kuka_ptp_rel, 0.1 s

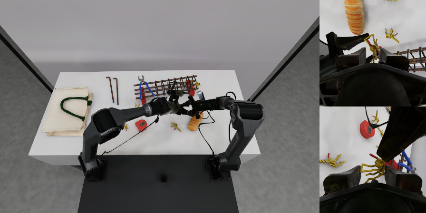R joints -7 109 -47 77 58 -24, 316 -145 164, 15 81 -57, 56 41 72, 42. L joints -59 117 -85 18 30 -48, 299 -115 200, 41 -43 -81, 46 86 -22, 26. Camera -161 3 1003, 51 -1 -86, -1 -100 1

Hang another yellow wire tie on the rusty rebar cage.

R: GRIP(35.7)
L: PTP_REL {A1 -0.13, A2 0.00, A3 -0.08, A4 0.17, A5 0.11, A6 -0.25}
L: GRIP(22.7)
